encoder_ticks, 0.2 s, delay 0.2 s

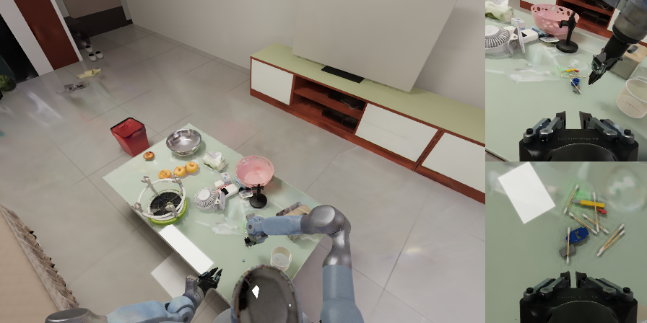R joints 34 77 -101 80 153 -24 38, 523 -23 69, 18 5 -98, 27 -96 0, 9. L joints 1 -11 84 -133 -74 -11 -31, 361 144 174, 70 -42 -58, -38 -90 19, 22. Camera -103 45 1387, 69 -3 -73, -5 -100 -1
2436,2927,899,2960,3784,1780,2486,9,2058,1928,3005,533,1201,1919,1692,22

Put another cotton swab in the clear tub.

2386,2939,932,2915,3771,1788,2510,9,2058,1928,3005,533,1201,1919,1692,22
